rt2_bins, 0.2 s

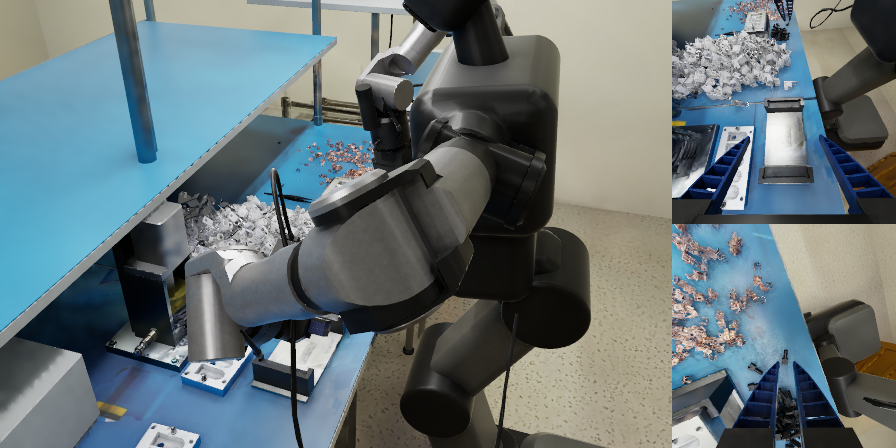R 178 -327 29, -19 -14 -97, -91 39 13, 19. L 238 240 111, -5 -74 -67, -100 7 0, 102. Camera -49 917 755, 26 -81 -54, -95 -30 0

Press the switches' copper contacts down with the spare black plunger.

0 128 127 131 134 133 175 204 128 128 128 128 128 128 0
